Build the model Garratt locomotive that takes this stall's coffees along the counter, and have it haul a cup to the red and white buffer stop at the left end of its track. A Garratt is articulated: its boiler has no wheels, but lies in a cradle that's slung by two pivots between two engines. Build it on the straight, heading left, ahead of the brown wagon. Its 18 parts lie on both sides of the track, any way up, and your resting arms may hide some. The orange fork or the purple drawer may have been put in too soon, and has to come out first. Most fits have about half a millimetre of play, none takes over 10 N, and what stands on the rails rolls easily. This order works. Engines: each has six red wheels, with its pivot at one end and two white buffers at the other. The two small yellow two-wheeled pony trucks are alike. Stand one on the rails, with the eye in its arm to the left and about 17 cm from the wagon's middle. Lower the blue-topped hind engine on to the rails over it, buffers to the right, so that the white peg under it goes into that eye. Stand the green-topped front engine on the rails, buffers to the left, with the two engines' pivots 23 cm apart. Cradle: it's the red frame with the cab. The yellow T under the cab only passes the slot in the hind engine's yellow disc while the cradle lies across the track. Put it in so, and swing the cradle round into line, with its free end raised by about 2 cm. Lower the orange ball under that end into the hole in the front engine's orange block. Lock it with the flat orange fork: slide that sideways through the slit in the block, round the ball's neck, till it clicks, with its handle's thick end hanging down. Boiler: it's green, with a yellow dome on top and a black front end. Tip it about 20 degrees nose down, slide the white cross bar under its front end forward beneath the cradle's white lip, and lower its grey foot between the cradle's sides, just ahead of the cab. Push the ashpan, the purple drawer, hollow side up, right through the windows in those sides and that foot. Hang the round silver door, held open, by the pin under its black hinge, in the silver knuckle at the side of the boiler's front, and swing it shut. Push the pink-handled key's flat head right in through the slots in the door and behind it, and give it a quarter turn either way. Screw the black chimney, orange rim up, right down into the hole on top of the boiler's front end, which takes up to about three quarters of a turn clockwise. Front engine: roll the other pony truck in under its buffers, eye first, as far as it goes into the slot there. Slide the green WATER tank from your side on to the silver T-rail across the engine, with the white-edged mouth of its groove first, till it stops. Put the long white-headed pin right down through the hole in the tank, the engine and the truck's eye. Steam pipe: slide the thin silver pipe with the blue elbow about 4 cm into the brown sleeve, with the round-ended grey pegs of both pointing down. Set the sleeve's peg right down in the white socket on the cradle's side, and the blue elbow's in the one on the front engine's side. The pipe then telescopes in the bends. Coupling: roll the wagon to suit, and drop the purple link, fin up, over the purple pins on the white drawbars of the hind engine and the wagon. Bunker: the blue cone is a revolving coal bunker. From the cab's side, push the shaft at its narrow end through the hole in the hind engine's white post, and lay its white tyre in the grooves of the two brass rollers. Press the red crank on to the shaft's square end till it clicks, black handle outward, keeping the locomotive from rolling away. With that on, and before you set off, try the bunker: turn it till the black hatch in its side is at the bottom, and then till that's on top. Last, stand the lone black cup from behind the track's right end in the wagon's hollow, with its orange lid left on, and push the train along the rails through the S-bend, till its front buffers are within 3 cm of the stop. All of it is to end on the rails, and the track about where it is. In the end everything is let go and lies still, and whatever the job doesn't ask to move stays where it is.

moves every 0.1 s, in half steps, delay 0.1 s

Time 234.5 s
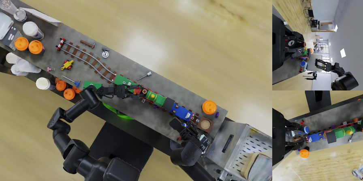C585 R574814228514596522567474569028e588749146 L515820278600499498498499400022e384828225

L500502500500500500495
L498504500500516500508
L498504498500532500500
L500504504500538502500
L501504506500538502500
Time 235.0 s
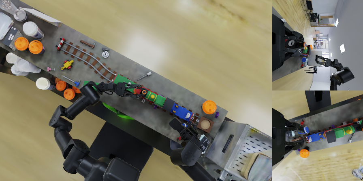C585 R574814228514596522567474569028e588749146 L514820277598499479479500402023e389827231

L503502506498536500500
L504502504500536500500
L504502504500538500500
L504502504500538500500
L506500505500536500500
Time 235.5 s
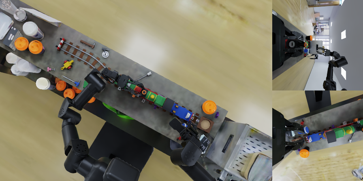C585 R574814228514596522567474569028e588749146 L514821276586499449449499414022e402824242

L506498505500536500500
L506496505500520500515
L507496507500506500515
L500500504500500500512
L500500500500500500505
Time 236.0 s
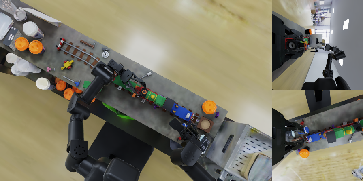C585 R574814228514596522567474569028e588749146 L514821277575499434434499425033e416820249

hold
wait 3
L495500506
L491500509
L489500511
L489498511
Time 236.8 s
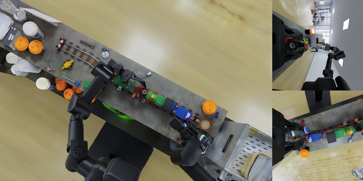C585 R574814228514596522567474569028e588749146 L513821277575499434434499425036e416819250

L489496511
L491496511
L493496509e491484511
L493498507e489482511
L493504507
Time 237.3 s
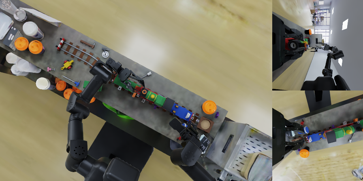C585 R574814228514596522567474569028e588749146 L511820279575498434434499425036e415818251

L495502508
L495498508
L495498506
L496498504
L495500506
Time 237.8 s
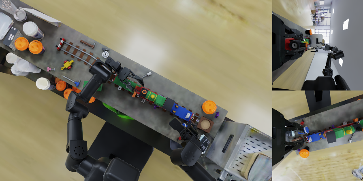C585 R574814228514596522567474569028e588749146 L510820280575498434434499425036e414816252

L493500505e491486509
L495498506e491484509
L495504506
L497500506
L495498506
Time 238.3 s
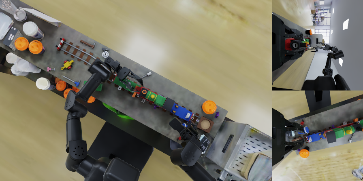C585 R574814228514596522567474569028e588749146 L509820281575498434434499425036e413815253

L495498506
L495498506
L496498504
Le493488505
Le493490505
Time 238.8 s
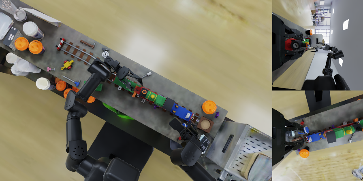C585 R574814228514596522567474569028e588749146 L508820282575498434434499425036e413814253

hold
hold
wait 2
L488506515505496509500
L477512530510494515500
L458516550518490524500
